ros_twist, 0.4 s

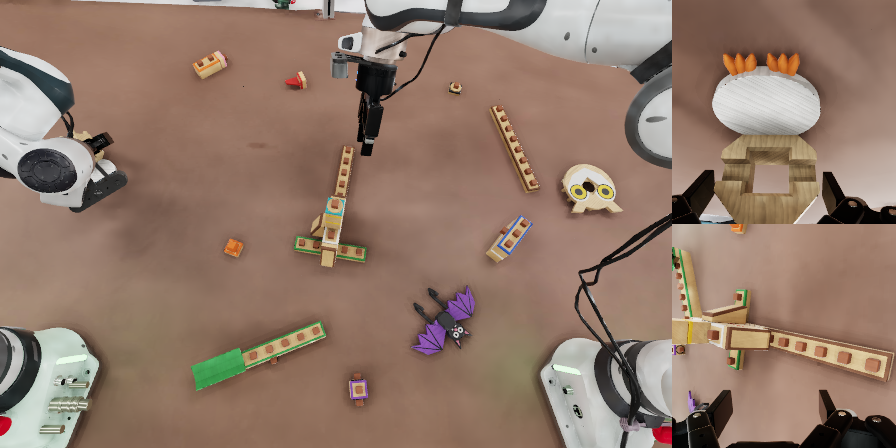R 453 -74 119, -60 10 -79, 80 4 -60, 78. L 463 575 41, 54 44 -72, -63 78 0, 90. Camera 5 1 790, 37 -2 -93, 2 -100 3

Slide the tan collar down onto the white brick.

right_twist: {linear: {x: 0.000, y: 0.000, z: 0.000}, angular: {x: 0.00, y: 0.00, z: 0.00}}
right_gripper: {position: 0.079}
left_twist: {linear: {x: -0.001, y: 0.000, z: 0.000}, angular: {x: 0.00, y: 0.01, z: -0.01}}
left_gripper: {position: 0.051}
